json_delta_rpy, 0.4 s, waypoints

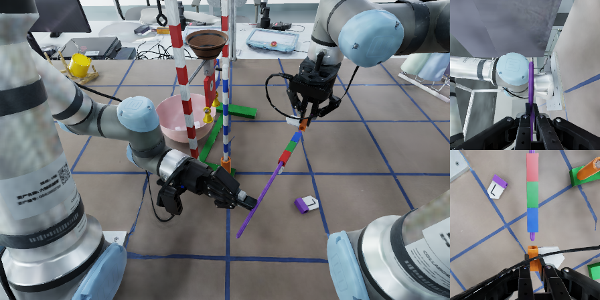R 379 -209 151, 0 0 -100, 51 86 0, 17. L 131 -47 133, -50 -87 1, 0 0 -100, 7. Camera -133 -7 579, 68 2 -73, 2 -100 -2

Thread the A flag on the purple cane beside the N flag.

{"right": {"position": {"x": -11.2, "y": 6.2, "z": 0.6}, "rotation": {"roll": 0.0, "pitch": -0.1, "yaw": -0.1}, "grip": 0.00}, "left": {"position": {"x": 0.2, "y": 0.2, "z": -0.1}, "rotation": {"roll": 0.1, "pitch": 0.1, "yaw": 0.1}, "grip": 0.00}}
